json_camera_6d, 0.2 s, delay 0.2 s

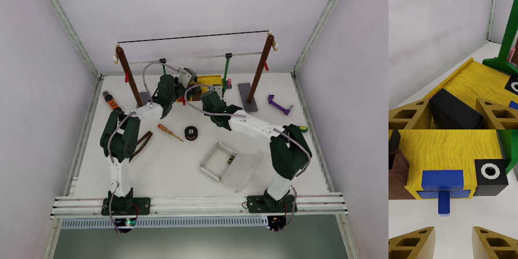R 86 -118 978, -2 -37 93, 100 -5 0, 30. L 8 -223 990, 72 -51 48, 68 66 -32, 37. Camera 950, -1 -50 -87
{"right": {"position": [0.086, -0.118, 0.978], "rotation": [-0.049, -0.926, -0.374, 0.999, -0.051, -0.004], "gripper": 0.030}, "left": {"position": [0.008, -0.223, 0.990], "rotation": [0.151, -0.554, -0.819, 0.681, 0.659, -0.320], "gripper": 0.037}}

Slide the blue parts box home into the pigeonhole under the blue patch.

{"right": {"position": [0.080, -0.103, 0.969], "rotation": [-0.077, -0.947, -0.312, 0.996, -0.088, 0.021], "gripper": 0.030}, "left": {"position": [0.007, -0.210, 0.980], "rotation": [0.154, -0.620, -0.769, 0.686, 0.628, -0.369], "gripper": 0.000}}
